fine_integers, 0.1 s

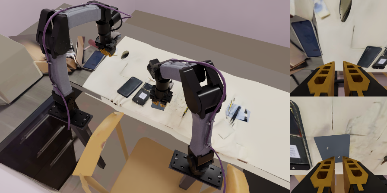R 220 -67 19, -1 -1 -100, 1 -100 1, 13. L 336 270 118, 0 0 -100, -1 -100 0, 14. Camera -275 -204 798, 53 23 -82, 40 -92 0
21970,-6689,1918,31347,84,-178,1345,33620,26982,11814,-31372,98,41,1419

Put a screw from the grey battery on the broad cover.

22057,-6765,1608,31371,87,-107,1263,33620,26982,11814,-31372,98,41,1335
